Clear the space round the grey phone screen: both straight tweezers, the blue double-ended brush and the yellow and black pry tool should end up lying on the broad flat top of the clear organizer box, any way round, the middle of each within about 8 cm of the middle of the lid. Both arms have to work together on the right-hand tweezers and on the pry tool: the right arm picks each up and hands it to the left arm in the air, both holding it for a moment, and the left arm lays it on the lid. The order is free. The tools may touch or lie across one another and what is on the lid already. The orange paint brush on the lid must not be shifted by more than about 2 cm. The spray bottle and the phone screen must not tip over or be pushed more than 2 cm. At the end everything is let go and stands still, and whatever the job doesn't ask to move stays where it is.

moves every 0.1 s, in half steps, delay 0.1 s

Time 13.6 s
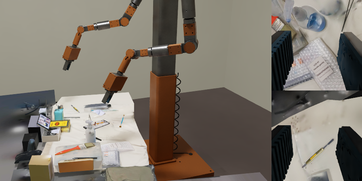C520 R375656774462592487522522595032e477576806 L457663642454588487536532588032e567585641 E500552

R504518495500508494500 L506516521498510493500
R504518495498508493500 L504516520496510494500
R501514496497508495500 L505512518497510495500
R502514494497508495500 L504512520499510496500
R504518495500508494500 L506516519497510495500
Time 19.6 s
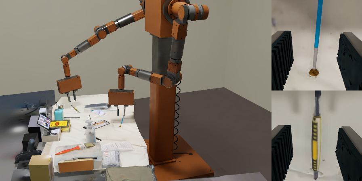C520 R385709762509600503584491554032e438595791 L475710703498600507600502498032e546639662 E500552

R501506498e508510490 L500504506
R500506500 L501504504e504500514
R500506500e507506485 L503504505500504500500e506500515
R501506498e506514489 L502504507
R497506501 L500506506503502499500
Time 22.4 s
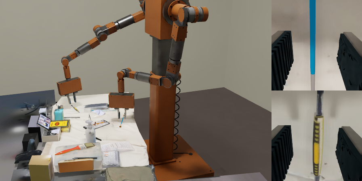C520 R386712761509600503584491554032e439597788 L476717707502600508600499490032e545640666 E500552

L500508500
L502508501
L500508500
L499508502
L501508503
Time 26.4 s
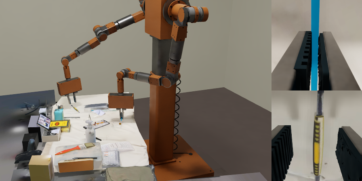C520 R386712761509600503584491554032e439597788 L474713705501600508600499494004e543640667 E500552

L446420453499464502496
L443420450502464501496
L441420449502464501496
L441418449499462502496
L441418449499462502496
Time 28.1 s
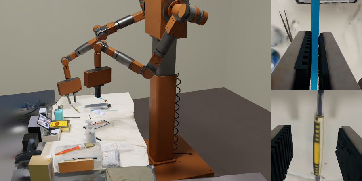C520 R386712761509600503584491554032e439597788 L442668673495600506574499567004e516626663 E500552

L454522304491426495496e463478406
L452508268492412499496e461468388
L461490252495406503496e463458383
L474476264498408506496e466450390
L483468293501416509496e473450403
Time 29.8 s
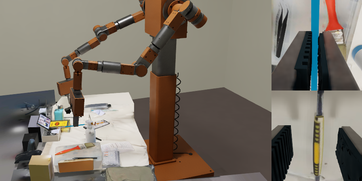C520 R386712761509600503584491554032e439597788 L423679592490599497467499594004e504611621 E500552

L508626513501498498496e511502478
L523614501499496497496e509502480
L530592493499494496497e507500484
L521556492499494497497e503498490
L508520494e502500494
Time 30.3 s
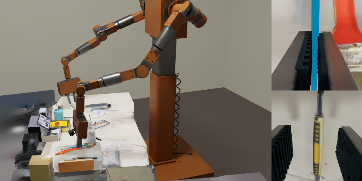C520 R386712761509600503584491554032e439597788 L428706593492600497463500593004e507611616 E500552

L503504497
L501500498
hold
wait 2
L500504500
L499506502
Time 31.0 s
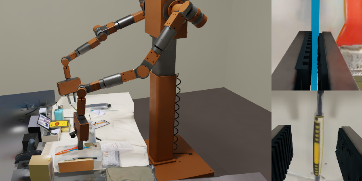C520 R386712761509600503584491554032e439597788 L428706593492600496463500593004e507611616 E500552

L500506500
L498506499
L500508500
L500508500
L500508500
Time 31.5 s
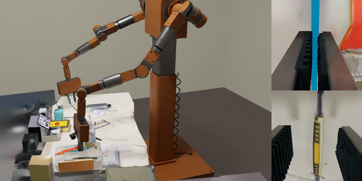C520 R386712761509600503584491554032e439597788 L429708592492600496462500593004e506611616 E500552

L499506502
L499506502
L500508500
L500506500
hold
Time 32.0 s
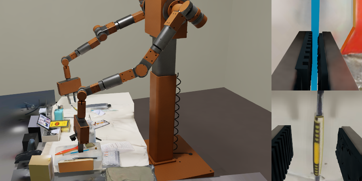C520 R386712761509600503584491554032e439597788 L428710593492600496462500593004e505610617 E500552

hold
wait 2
L500500500500500500515
L498500499500500500515
L498502499500500500509
hold
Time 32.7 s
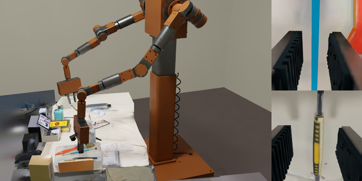C520 R386712761509600503584491554032e439597788 L428710593492600496462500593018e505610617 E500552

hold
hold
L502488501
L502476501
L490452511500506500500
L473426525502512501500
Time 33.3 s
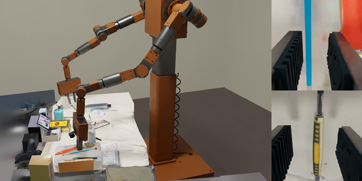C520 R386712761509600503584491554032e439597788 L428704594493600497464500593018e505609616 E500552

L457420536502524501500
L443420545500536500500
L440418550499538502500
L437416551499536502500
L441418552500536500500
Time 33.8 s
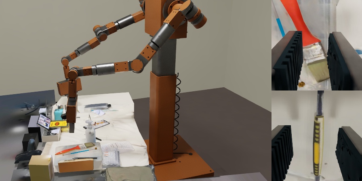C520 R386712761509600503584491554032e439597788 L414682606492600500494500600018e498602618 E500552

L439416552499538502500
L464452528499520502500
L488486505
hold
hold
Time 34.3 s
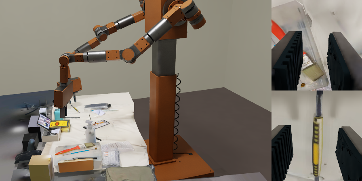C520 R386712761509600503584491554032e439597788 L405671613491600501511500599018e491595624 E500552

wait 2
L508520521500508500500e506520513
L531568579499530497500e526566544
L561616642499550497500e553612582
L587632680501556498500e582634611
L603620676504550499500e596624617
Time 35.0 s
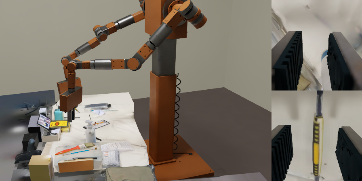C520 R386712761509600503584491554032e439597788 L416690638492600501542502591018e499610635 E500552

L597590641504538499500e594596604
L568552589504522499500e566556570
L528520536502508501500e529522528
L506506508
hold
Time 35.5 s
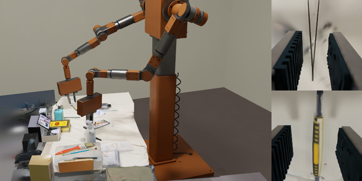C520 R386712761509600503584491554032e439597788 L431703658493600505559500581018e514626652 E500552

hold
hold
L498512499500500500514
L498524499500500500514
L498526499501502498505
L496528499
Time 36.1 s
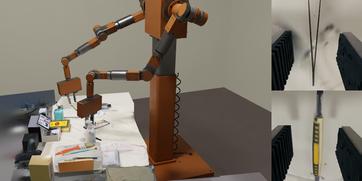C520 R386712761509600503584491554032e439597788 L430707658493600505559500581031e514626652 E500552

L497526497
L499522497
L498520499
L498520499
L498518499
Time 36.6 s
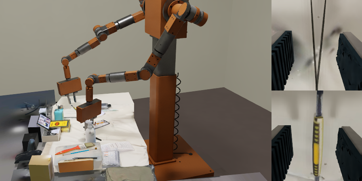C520 R386712761509600503584491554032e439597788 L430714657493600505559500581031e511624652 E500552

L498516499502502501500
L498514499
L501514498
L500512500
L500508500
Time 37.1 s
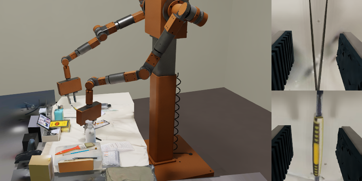C520 R386712761509600503584491554032e439597788 L429717658493600506560499580031e510623651 E500552

L497508501
L497508501
L500508500
L500508500
L500508500
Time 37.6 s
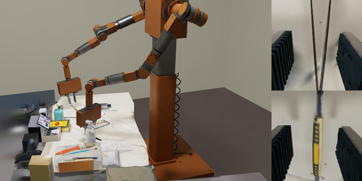C520 R386712761509600503584491554032e439597788 L429719657493600506560500580031e509623651 E500552

L500506500
L499506502
L499508502
L500508500
L500508500
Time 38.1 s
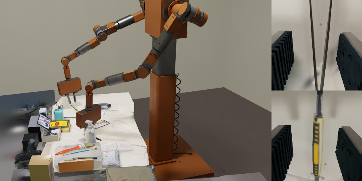C520 R386712761509600503584491554032e439597788 L429721657493600506560500580031e508622652 E500552

L499508502
L499506502
L498504499
hold
hold
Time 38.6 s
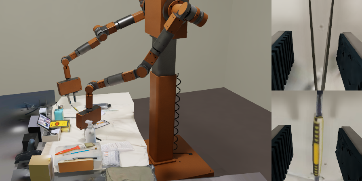C520 R386712761509600503584491554032e439597788 L429723657493600506560499580031e507621652 E500552

hold
hold
L500502500500502500468
L500502500500500500468
L500500500500500500479
L500500500500500500491
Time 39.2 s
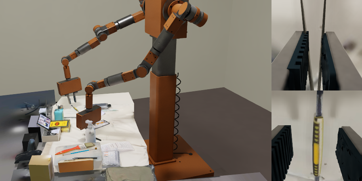C520 R386712761509600503584491554032e439597788 L429723658493600506560499580006e507621652 E500552

hold
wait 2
L502490501
L502476501
L491454508500494500496
L480434517500488500496
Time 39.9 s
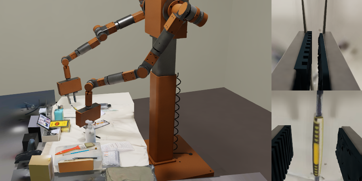C520 R386712761509600503584491554032e439597788 L428718658493600506560499580004e508622652 E500552

L472416522500476500496
L464400526500466500496
L470398496499464502496
L473400466499464502496
L472410445500462500496
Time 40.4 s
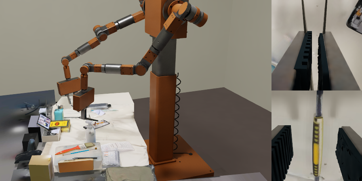C520 R386712761509600503584491554032e439597788 L421691659492600503532499595004e504618656 E500552

L467416435499462502496
L463418431499464502496
L463418431500464500496
L478450459499478502496
L493488489
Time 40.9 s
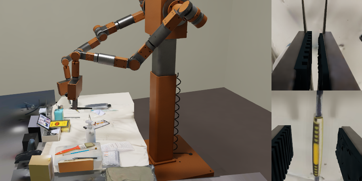C520 R386712761509600503584491554032e439597788 L413672643491600500503500600004e497611651 E500552

hold
hold
hold
L514498431501488498496e505504466
L552488279501458498496e521510391
L592466177500438500496e538510342
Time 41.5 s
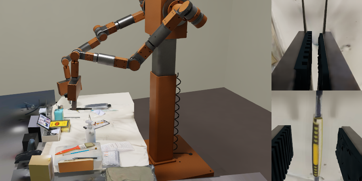C520 R386712762509600503584491554032e439597788 L418671623492600500488499599004e498611644 E500552

L558470300497462501496e526502401
L537474384497478503496e519498441
L525486437499488502496e511500468
L509498478
L499500502
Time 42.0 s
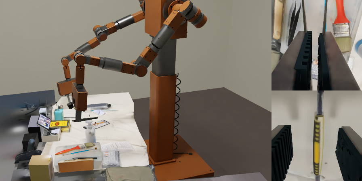C520 R386712761509600503584491554032e439597788 L429664588491599496465500594004e504611624 E500552

hold
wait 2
L493510502e499500496
L481538506500504500496e504500489
L475572511499508502496e507500477
L479600512e512502470
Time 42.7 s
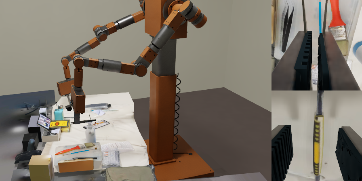C520 R386712761509600503584491554032e439597788 L424672590488599497469499595004e504611621 E500552

L495622509e512498468
L516626497501500496496e512498468
L530616487501496496496e510496470
L531590481499492497496e510498476
L525554483497494497496e505498485
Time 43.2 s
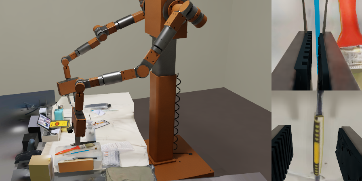C520 R386712761509600503584491554032e439597788 L426701590490599498467499594004e507611615 E500552

L513520492e502498494
L503502497
hold
hold
hold
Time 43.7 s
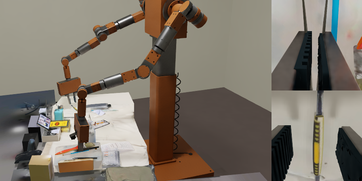C520 R386712761509600503584491554032e439597788 L429706589491600496465500594004e508610613 E500552

hold
L500504500
L500508500
L500508500
L499508502
L499508502
L500506500
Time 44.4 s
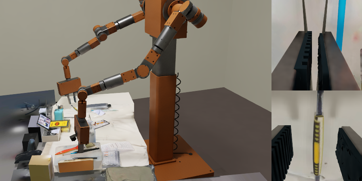C520 R386712761509600503584491554032e439597788 L430708588492600496465501594004e507610613 E500552

L500506500
L500508500502502501496
L500508500
L500506500
L499506502
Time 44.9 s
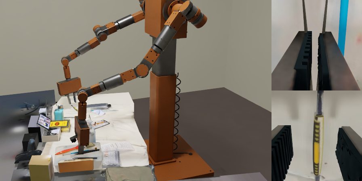C520 R386712761509600503584491554032e439597788 L430710588491600497466500594004e506609614 E500552

hold
hold
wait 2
L500500500500500500515
L500500500500500500515
L501502498500500500508
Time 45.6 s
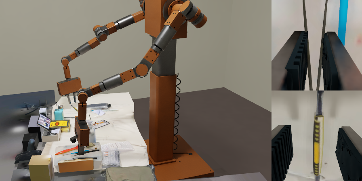C520 R386712761509600503584491554032e439597788 L430710588491600497466500594018e506609614 E500552

hold
hold
hold
L500488500
L502476501
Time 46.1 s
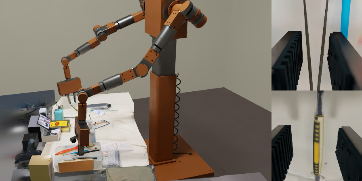C520 R386712761509600503584491554032e439597788 L429709589491600497466499594018e507610613 E500552

L506452502499506502500
L506428502501512504500
L508412501502522507500
L509396499501532509500
L511396518503534511500
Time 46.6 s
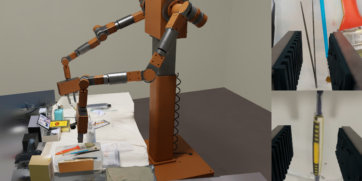C520 R386712761509600503584491554032e439597788 L430687590486599500483497598018e516614607 E500552

L513402538503536511500
L518414554503536511500
L518420569503534511500
L518422573501536511500
L519420571503536511500
